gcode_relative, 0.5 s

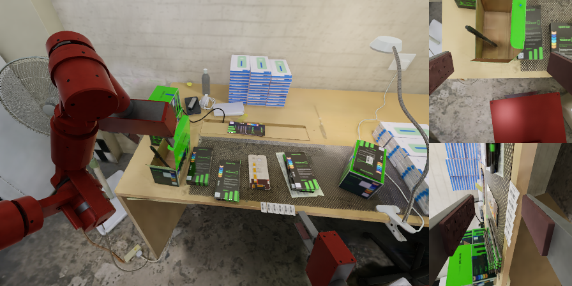R 373 -251 35, 96 12 -25, -25 -2 -97, 44. L 492 162 256, 42 -5 -91, -13 -99 -1, 90. Base. Head 0 45. Camera 111 1 629, 71 0 -71, 0 -100 -1

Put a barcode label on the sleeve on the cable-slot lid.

T1 G91 G1 X15.7 Y-4.6 Z-26.6 A1.6 B-12.3 C-4.6 S42.0
T2 G91 G1 X0.0 Y0.0 Z0.0 A0.0 B0.0 C0.0 S90.0
